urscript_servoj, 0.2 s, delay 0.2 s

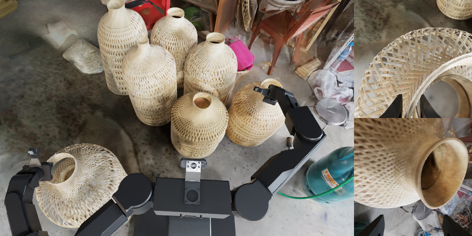R joints -97 47 112 -54 -41 36 34, 641 -448 667, 56 -21 -80, 75 -29 60, 55. L joints 85 -137 -80 103 96 -29 -56, 104 614 781, 63 10 -77, 11 -99 -3, 16. Camera -149 46 1683, 51 3 -86, 7 -100 0
servoj([-1.6964, 0.8171, 1.9613, -0.9450, -0.7186, 0.6282, 0.5863]) # right
rq_move(115) # right
servoj([1.4820, -2.3926, -1.3960, 1.7903, 1.6772, -0.5000, -0.9696]) # left
rq_move(213) # left

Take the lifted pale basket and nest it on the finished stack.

servoj([-1.5790, 0.7099, 1.9839, -0.7181, -0.6576, 0.5848, 0.4371]) # right
rq_move(111) # right
servoj([1.5461, -2.3894, -1.5326, 1.7979, 1.5871, -0.5070, -0.9000]) # left
rq_move(255) # left
